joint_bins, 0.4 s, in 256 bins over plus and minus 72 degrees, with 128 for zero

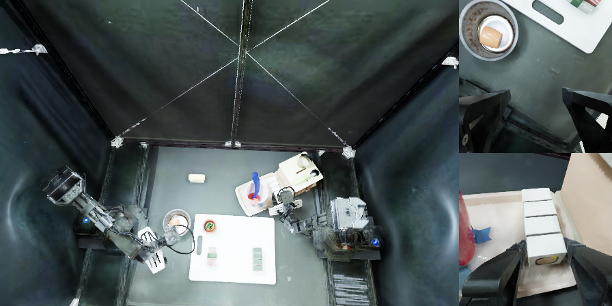R joints -2 14 63 -99 61 161, 182 -219 31, 86 23 -46, 29 -95 8, 39. L joints -35 -26 36 10 75 -68, -102 267 173, 9 -16 -98, -87 -49 0, 58. Camera -189 37 1257, 42 -2 -91, 3 -100 3

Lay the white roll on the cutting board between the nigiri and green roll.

162 115 122 176 142 108 87 128 128 128 128 128 128 235
